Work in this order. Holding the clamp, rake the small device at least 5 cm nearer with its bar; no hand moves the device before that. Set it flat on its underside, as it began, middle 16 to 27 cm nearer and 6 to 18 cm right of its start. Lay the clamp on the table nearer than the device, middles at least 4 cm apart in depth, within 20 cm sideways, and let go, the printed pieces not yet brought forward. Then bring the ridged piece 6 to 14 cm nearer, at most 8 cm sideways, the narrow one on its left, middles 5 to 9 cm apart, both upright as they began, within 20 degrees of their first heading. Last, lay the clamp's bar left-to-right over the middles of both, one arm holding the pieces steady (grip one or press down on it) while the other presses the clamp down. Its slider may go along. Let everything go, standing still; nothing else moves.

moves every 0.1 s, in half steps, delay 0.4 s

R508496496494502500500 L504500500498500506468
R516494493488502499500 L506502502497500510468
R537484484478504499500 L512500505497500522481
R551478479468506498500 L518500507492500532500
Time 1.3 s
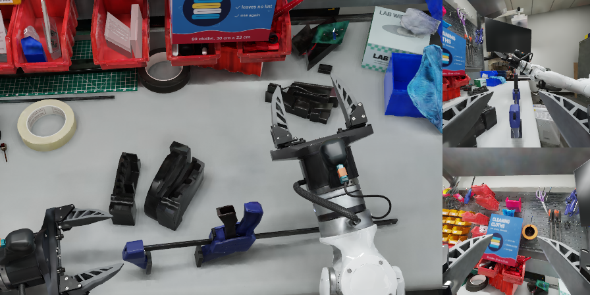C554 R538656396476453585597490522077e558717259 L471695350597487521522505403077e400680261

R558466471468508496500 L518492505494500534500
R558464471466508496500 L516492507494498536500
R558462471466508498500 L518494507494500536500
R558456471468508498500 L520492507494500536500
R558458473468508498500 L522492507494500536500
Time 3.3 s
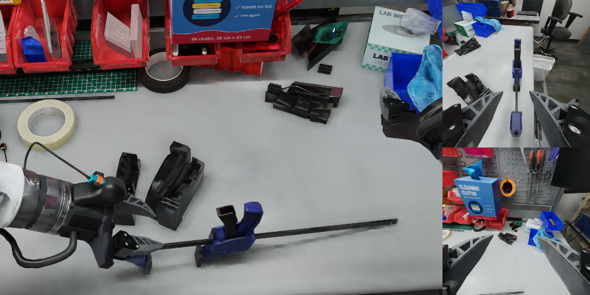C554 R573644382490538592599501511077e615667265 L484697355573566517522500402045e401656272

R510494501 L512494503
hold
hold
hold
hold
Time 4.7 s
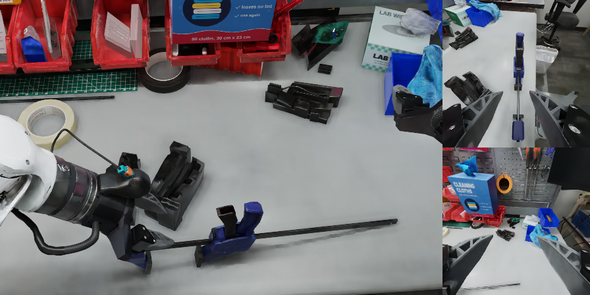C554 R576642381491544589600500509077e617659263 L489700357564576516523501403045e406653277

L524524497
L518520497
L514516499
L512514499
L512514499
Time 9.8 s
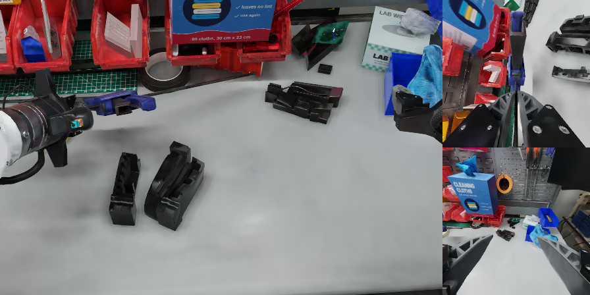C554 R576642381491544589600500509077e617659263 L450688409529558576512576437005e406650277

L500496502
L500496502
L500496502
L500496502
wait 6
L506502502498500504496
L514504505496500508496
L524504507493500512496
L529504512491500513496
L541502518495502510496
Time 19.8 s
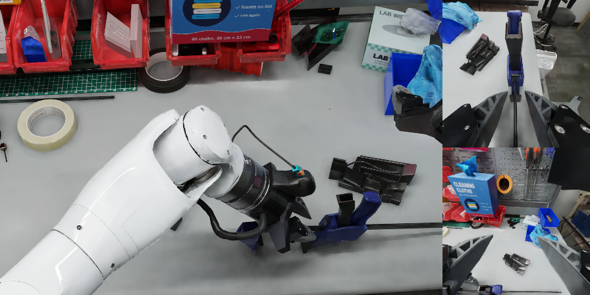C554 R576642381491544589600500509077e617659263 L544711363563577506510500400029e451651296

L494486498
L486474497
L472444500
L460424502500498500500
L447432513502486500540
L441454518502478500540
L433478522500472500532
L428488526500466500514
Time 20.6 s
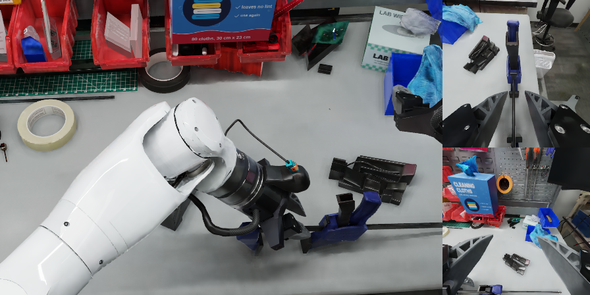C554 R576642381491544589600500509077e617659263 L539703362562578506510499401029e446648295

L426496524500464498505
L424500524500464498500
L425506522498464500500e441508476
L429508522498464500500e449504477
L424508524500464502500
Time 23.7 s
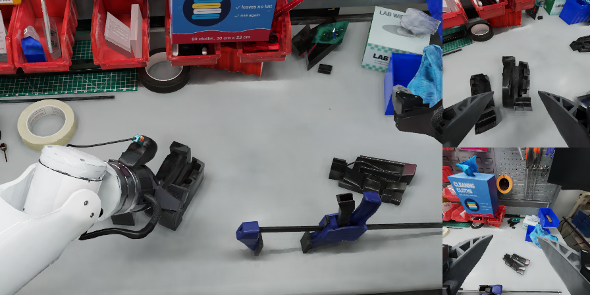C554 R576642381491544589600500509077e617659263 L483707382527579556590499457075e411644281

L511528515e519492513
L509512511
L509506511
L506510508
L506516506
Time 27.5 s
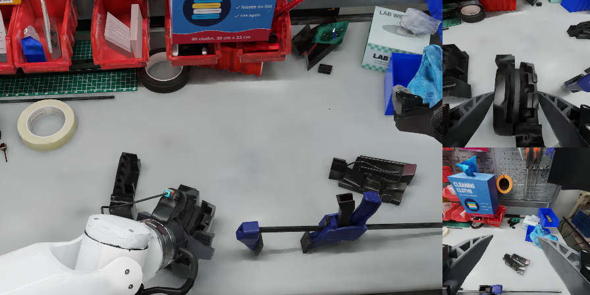C554 R576642381491544589600500509077e617659263 L493719367522579558594500465064e411644280

hold
L502498502
hold
hold
hold
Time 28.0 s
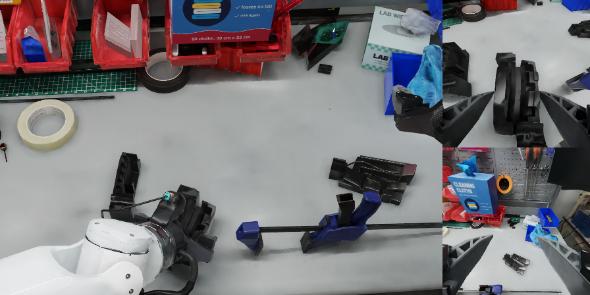C554 R576642381491544589600500509077e617659263 L492720367521579558594500466075e411644280

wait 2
L500484498
L498468496
L496442496
L490426495
L468440504500492500479
L447464511498484500479
L431486514498478500488
L427494516498478502500
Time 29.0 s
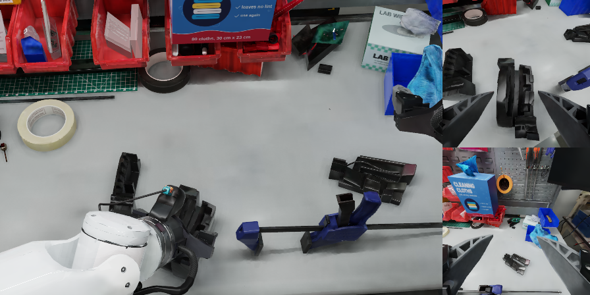C554 R576642381491544589600500509077e617659263 L492713365521579557594500466075e410641279

L431502512496480502500
L451500509498486500500
L461500510498488500500
L463500508498488500500
L465500508500488500500
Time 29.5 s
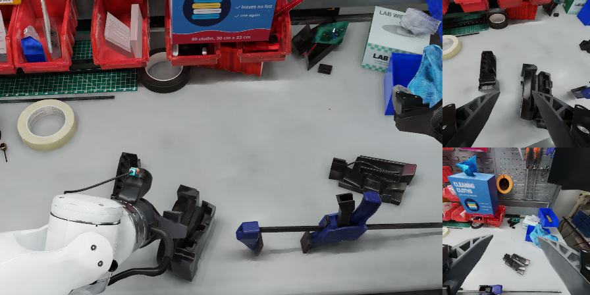C554 R576642381491544589600500509077e617659263 L479707368512580558598500480055e407638276

L472500504500490500500
L476500503498494500500
L480500503498494500500
L482500505
L484500503500496500500
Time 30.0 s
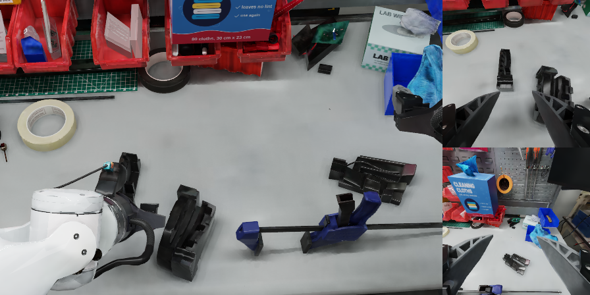C554 R576642381491544589600500509077e617659263 L470707370506581558600500491055e405638274

L480500503500494500500
L484500503
L492500502
L494500500
L496500500
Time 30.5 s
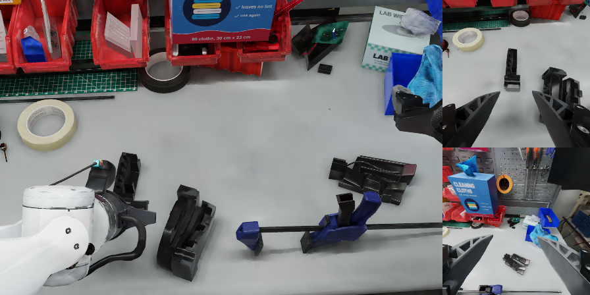C554 R576642381491544589600500509077e617659263 L465707371503581558600500495055e404638273

hold
hold
hold
L500510506
L499520514
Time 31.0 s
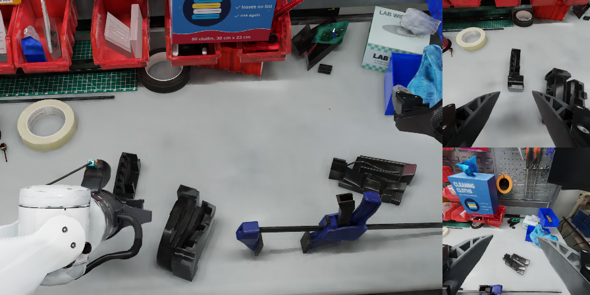C554 R576642381491544589600500509077e617659263 L464707371502581558600500496055e404639273

L501532518
L505536518
L505532516
L505526512
L503520510
L504518508
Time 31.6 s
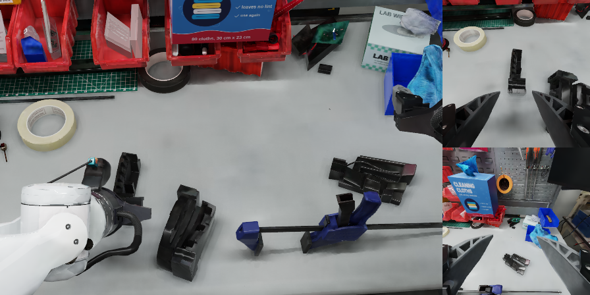C554 R576642381491544589600500509077e617659263 L464711374502581558600499497055e405640274

L504516508
L504516506
L504516506
L502516506
L502510504498500502460
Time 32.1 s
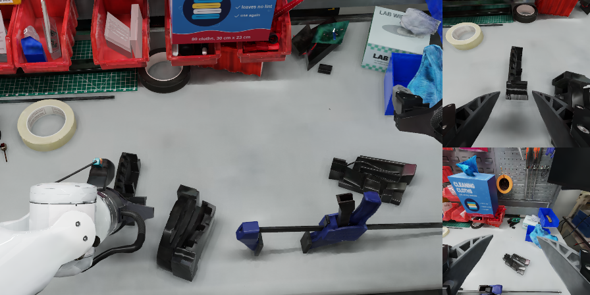C554 R576642381491544589600500509077e617659263 L464716377502581558600499497055e407642277

L502506500498500502460
L506504500500500500460
L504504498500500500461
L504504498500500500461
L504504498500500500461
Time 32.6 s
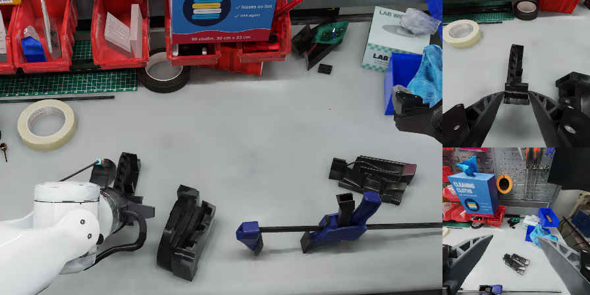C554 R576642381491544589600500509077e617659263 L464718379502582558600500497040e408643278

L504504498
L502502498
hold
hold
hold
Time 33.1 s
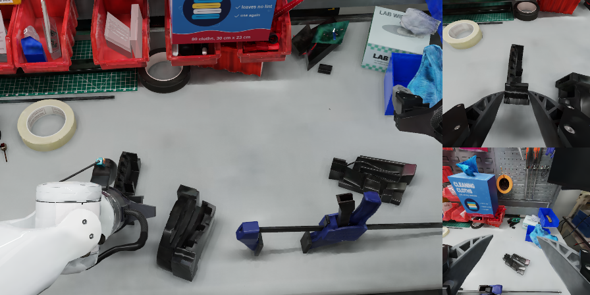C554 R576642381491544589600500509077e617659263 L464718379502582558600500497040e408643278

hold
L503492490
L505482482
L510482461500504500490
L513482445502506500490
L506486466
L504488466502502498490
L507488454502502498490
L506488460
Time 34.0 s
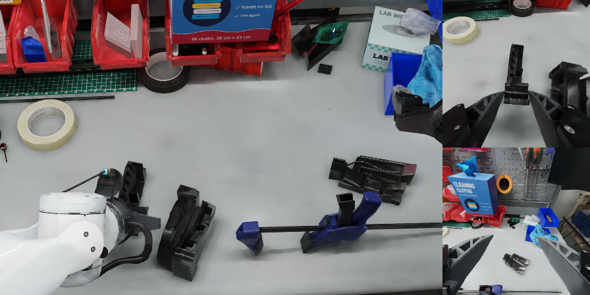C554 R576642381491544589600500509077e617659263 L467718372503582557600500494040e407642276

L502488470504502500490
L504490472
L503492476502502500490
L501490482
L499490488
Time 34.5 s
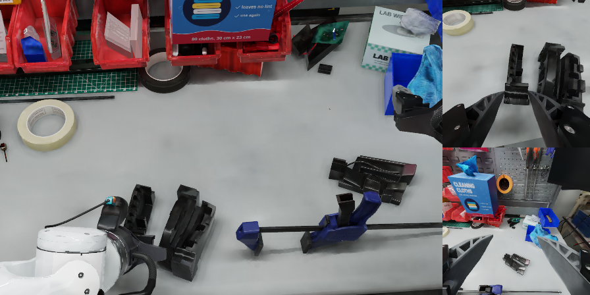C554 R576642381491544589600500509077e617659263 L471717360506582556600500491040e402642272

L498490496
L496494500
L496498500
L496502498
L498506496
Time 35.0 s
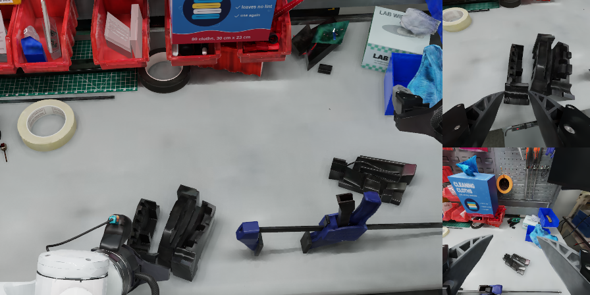C554 R576642381491544589600500509077e617659263 L473717353506582556599500489040e400642270

L498504498
L496504500500500500514
L496504500500502500509
L496502500500500500506
L494494504
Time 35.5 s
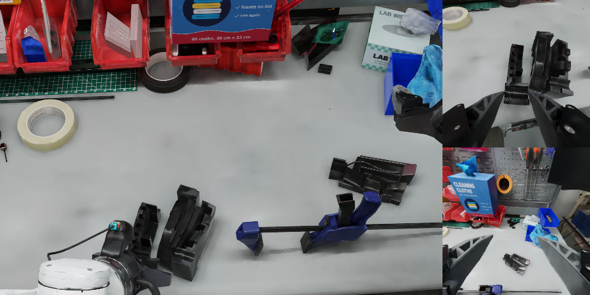C554 R576642381491544589600500509077e617659263 L473718352506582557599500489040e400642269

L496494506
L498494504
L498494504
L498496504
hold
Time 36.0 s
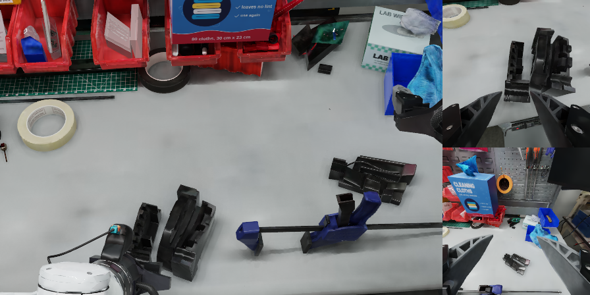C554 R576642381491544589600500509077e617659263 L473720351507582557599500488048e399642269

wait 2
L500482500
L500466498
L502442496
L504428492500504500500
L522438501502514500500
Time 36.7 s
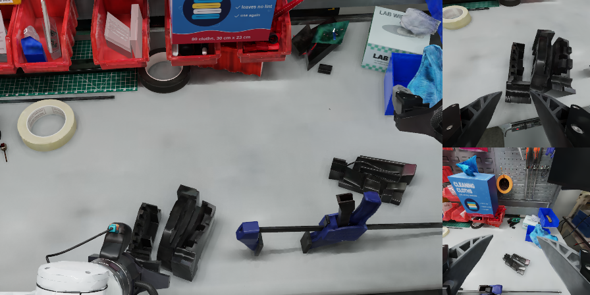C554 R576642381491544589600500509077e617659263 L472718352507582557599500489048e399642269

L534458506502520500500
L548476509500528502500
L559480512500536502500
L563484512498538500500
L563486512498536500500
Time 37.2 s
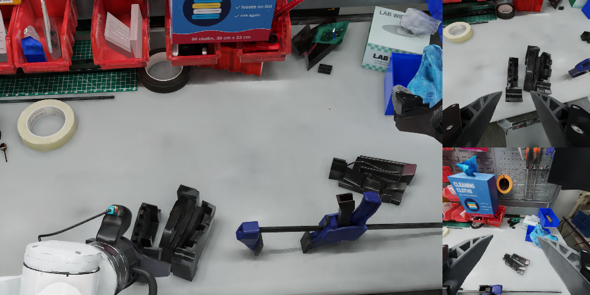C554 R576642381491544589600500509077e617659263 L475705351510582557598500482048e399637267

L563490512500536502500
L566492510500538502500
L566494510498536500500
L566496510498536500500e542482531
L566500508498538502500e548474531
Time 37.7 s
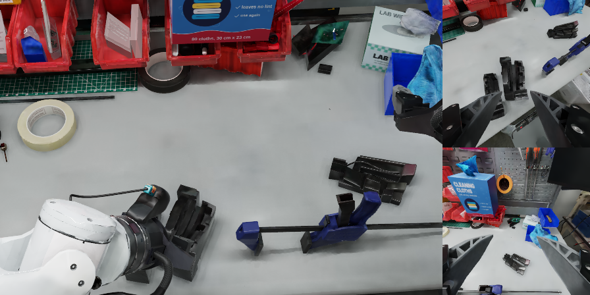C554 R576642381491544589600500509077e617659263 L490700354527582550588500452048e404636272

L561496512500538504500
L565498512500536502500
L566506508498536502500e568472532
L568508506498538502500e578462531
L561500512502536506500
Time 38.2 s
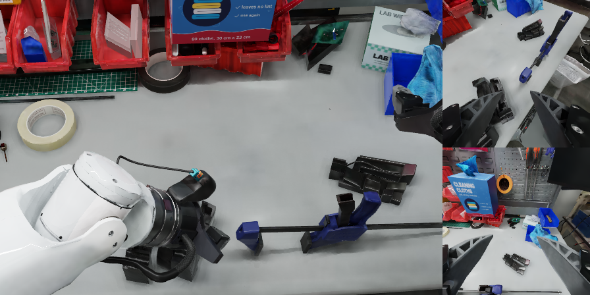C554 R576642381491544589600500509077e617659263 L506697357542582538566500425048e413633279

L542500507502522504500
L538506504500518502500
L538506504498522502500
L538508504500522502500e563492516
L528508500500514502500e546494509
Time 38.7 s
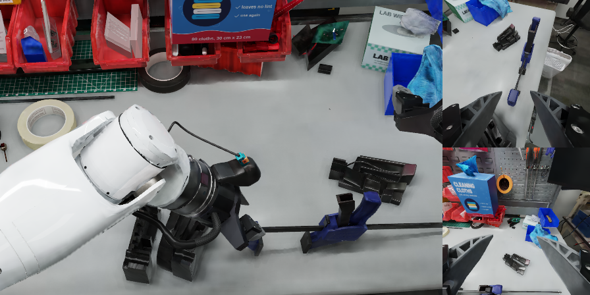C554 R576642381491544589600500509077e617659263 L521697360551583522540500408048e429628287

L522504501500510504500
L522502503500512502500
L520506501500512502500
L518510499498510502500
L518508499498508500500
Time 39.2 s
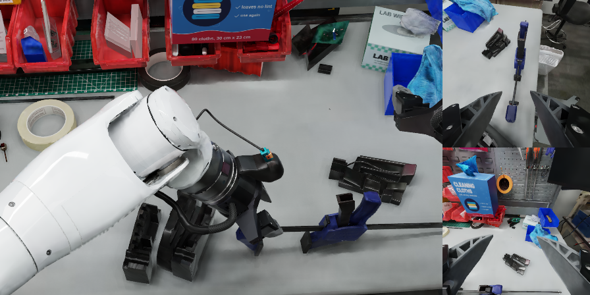C554 R576642381491544589600500509077e617659263 L529697361554583513524500403048e441627290

L518508499500508500500
L516510499500508502500
L510508499498506502500
L506508496
L502508498
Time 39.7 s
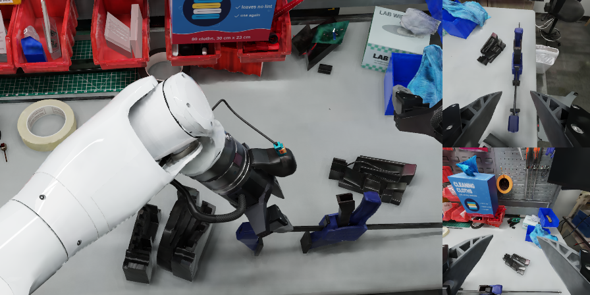C554 R576642381491544589600500509077e617659263 L533697362555583509516500401048e447628291

L502508498
L502506498
L500506496
L500504498
hold
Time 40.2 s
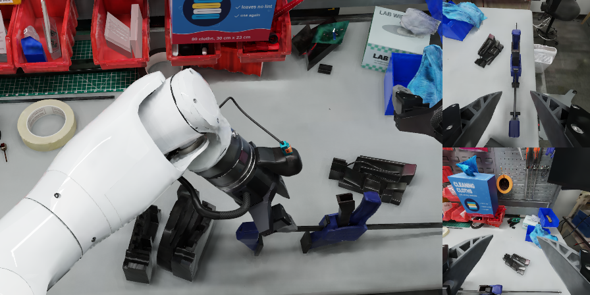C554 R576642381491544589600500509077e617659263 L534697362555583507513500401048e451630292

hold
hold
hold
L510516503
L518528503
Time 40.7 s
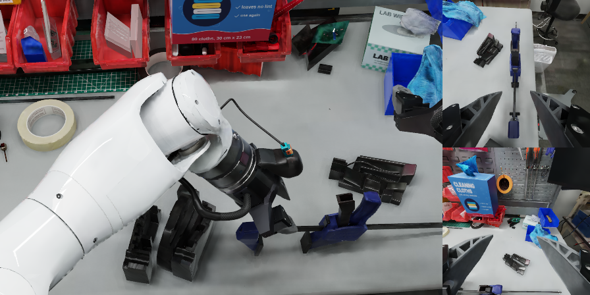C554 R576642381491544589600500509077e617659263 L534698362554584507513500401048e451630292

L526540502
L526540504
L524536501
L520528501
L514518499
L512516501
L510514501
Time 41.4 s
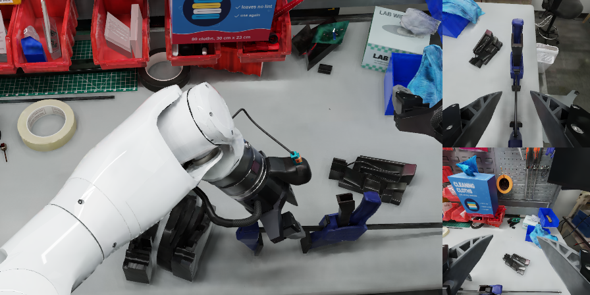C554 R576642381491544589600500509077e617659263 L539705363554584507513500401048e455634293

L510514501
L510512501
L510512501
L508512500500502500500
L506508500500502500460
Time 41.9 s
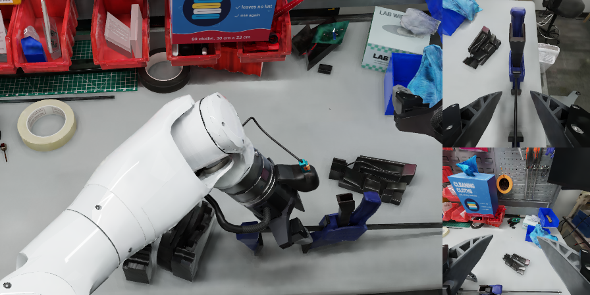C554 R576642381491544589600500509077e617659263 L542710363554584507513500401048e459638294

L504504498500502500460
L502500498500500500466
L500500500500500500486
hold
hold
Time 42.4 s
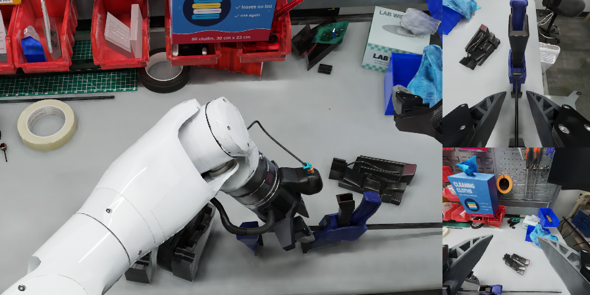C554 R576642381491544589600500509077e617659263 L543712364554584506512500401024e461640294

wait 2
L500486500
L500472500
L500444502
Re511476485 L500424504
Re511472483 L502426506
R494508492498500498460 L484434505
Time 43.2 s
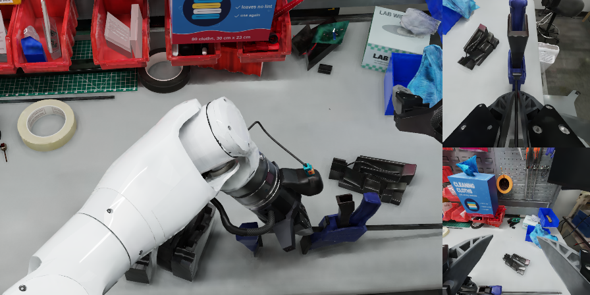C554 R576642381491544589600500509077e617659263 L543711363554584505512499401005e461639294

R475516486498496500460 L466438502502498498496
R477512489500496500460 L468452506
R469520482498496498460 L454468505502498494496
R454532473496496498470e509480483 L438484498502500494496
R442538468494492500488e509480485 L422484503502496494496
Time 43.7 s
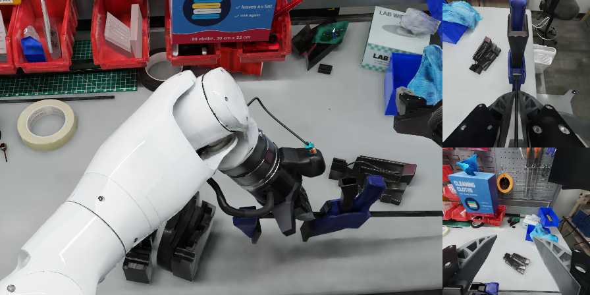C554 R574643380491544589599500510053e618656261 L541698362554584505511499401005e460633293

R467524480496496500500 L447484507502496496496
R467522480498496500500 L448486505
R454532473496494500500 L438490498500498496496
R444540469494492498500 L422490503500496494496
R461530480496494500500 L444488507502496496496
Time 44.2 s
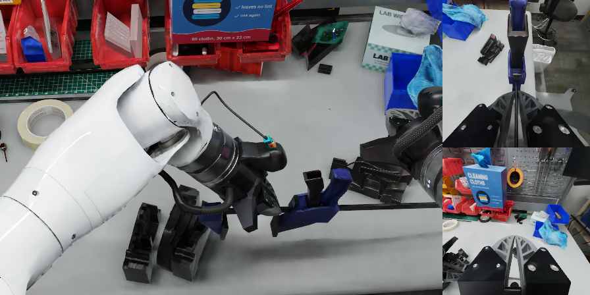C554 R564649374487547588599499515000e619655260 L528694362556583507512500401005e446628291

R457530477496494500500 L444488503
R450536473494494500500e500488502 L438490498502498496496
R438542468494492500500e498488506 L424490503502496494496e439506478
R459528478496496500500 L444490505
R457530475494494500500 L448490501500498494496
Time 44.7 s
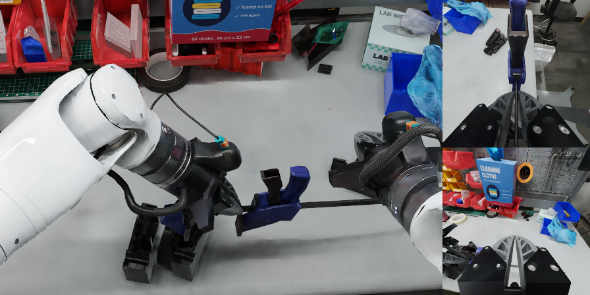C554 R553654369484548586598498519000e619656260 L514694361557582507513500401005e434627288

R450534473494494500500 L440492496
R440540468494492500500 L424494501500496496496
R459530476496494500500 L446490503502496496496
R461532476494494500500 L446490501
R452538471494494500500 L438490498502498494496
